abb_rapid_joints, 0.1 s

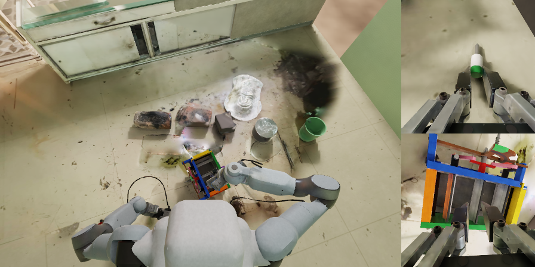R joints -4 38 -61 123 -17 -30 -56, 324 -73 269, 16 26 -95, 74 61 29, 19. L joints 64 -43 25 -72 0 -24 48, 108 133 14, -24 -73 -64, -97 20 14, 15. Camera 46 15 1509, 41 -2 -91, 0 -100 2
T_ROB_R: MoveAbsJ [-3.7,37.6,-61.4,122.6,-17.0,-29.8,-56.2], vmax, fine, tool0;
T_ROB_R: g_MoveTo 18.8;
T_ROB_L: MoveAbsJ [63.6,-43.5,24.8,-71.6,-0.2,-24.1,48.2], vmax, fine, tool0;
T_ROB_L: g_MoveTo 15.4;

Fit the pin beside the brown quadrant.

T_ROB_R: g_MoveTo 19.5;
T_ROB_L: MoveAbsJ [64.1,-41.9,24.5,-74.3,-0.8,-22.9,48.3], vmax, fine, tool0;
T_ROB_L: g_MoveTo 0.3;
